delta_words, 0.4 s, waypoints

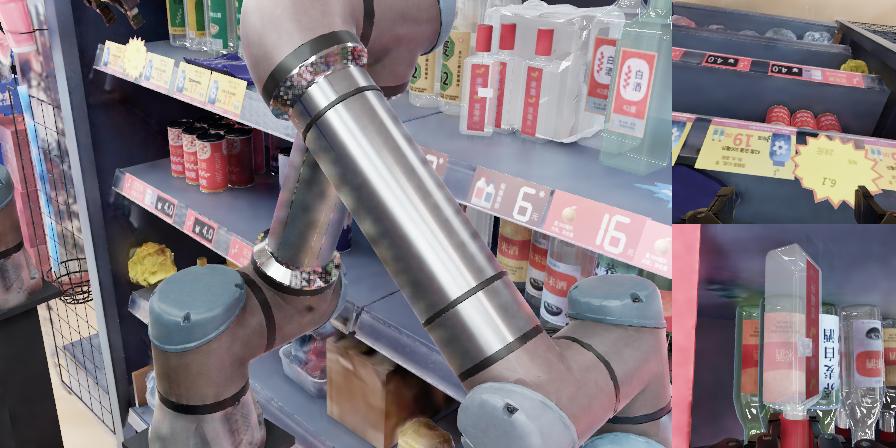R 374 464 744, 43 9 90, -90 0 43, 21. L -416 217 1475, 35 87 36, -75 3 67, 88. Camera 947, 0 40 92, 100 0 0

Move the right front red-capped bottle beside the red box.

R left 1 down 4 away 1 open 23
